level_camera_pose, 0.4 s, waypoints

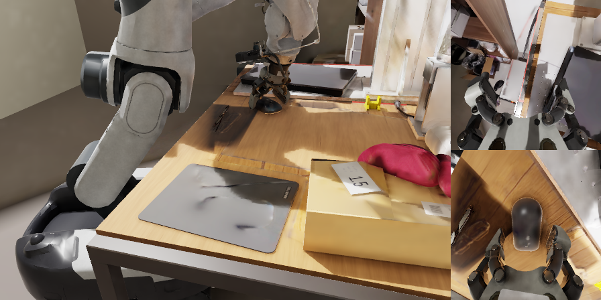R 99 312 871, -20 92 33, 86 0 52, 89. L 271 136 1305, 79 61 -3, -6 3 -100, 121. Camera 325, -2 46 89, 100 4 0
R525578468480592533586500552089 L568534576579561497494503400121

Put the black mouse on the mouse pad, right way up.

R525580467480593532585500552083
